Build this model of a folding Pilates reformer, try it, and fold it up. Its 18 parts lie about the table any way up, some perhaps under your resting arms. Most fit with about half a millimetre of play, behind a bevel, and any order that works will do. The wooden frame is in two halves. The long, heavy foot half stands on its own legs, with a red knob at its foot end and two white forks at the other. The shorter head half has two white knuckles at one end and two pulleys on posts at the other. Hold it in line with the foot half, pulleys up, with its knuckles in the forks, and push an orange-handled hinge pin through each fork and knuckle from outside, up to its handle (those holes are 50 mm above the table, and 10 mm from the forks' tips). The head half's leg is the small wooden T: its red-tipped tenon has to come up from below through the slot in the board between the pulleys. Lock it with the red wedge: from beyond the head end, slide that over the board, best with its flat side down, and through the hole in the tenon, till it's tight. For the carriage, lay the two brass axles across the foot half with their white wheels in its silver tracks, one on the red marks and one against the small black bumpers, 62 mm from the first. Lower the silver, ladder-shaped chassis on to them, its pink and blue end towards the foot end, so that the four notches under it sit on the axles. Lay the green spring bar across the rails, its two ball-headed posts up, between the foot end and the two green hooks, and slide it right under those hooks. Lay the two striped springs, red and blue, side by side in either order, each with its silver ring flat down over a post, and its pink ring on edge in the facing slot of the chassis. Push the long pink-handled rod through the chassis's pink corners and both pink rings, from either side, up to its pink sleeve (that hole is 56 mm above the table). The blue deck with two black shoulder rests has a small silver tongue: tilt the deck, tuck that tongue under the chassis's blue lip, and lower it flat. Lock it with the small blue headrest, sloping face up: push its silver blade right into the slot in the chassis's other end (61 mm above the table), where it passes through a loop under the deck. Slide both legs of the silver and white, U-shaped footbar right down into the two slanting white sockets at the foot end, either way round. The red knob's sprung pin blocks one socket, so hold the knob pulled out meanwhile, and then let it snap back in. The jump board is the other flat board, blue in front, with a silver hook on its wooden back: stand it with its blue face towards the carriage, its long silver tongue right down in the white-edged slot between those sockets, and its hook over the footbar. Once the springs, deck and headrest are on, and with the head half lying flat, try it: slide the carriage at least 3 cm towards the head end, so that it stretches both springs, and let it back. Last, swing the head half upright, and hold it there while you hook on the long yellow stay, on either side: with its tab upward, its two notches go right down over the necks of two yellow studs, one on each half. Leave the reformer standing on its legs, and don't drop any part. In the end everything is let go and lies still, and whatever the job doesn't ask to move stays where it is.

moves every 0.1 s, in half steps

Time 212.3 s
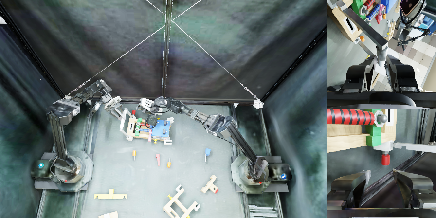C564 R472796392430571508571570492040 L455772365554535424550414496016

R479492484
R476490484
R477488486
R479484484
